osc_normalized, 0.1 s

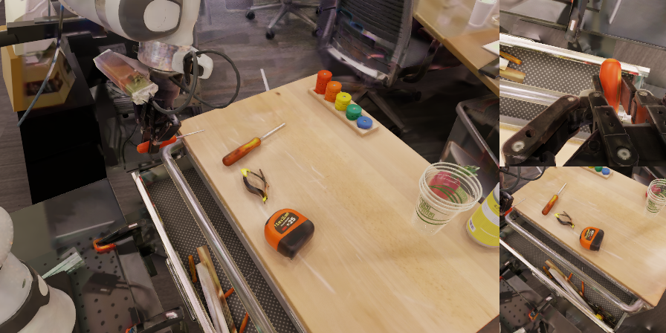R 297 192 90, -37 -12 -92, -26 96 -2, 22. Camera 234 -357 595, 31 59 -74, 89 -46 0

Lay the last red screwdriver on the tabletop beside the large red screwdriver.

[0.048, 0.002, -0.016, 0.008, -0.018, 0.003, 1.00]
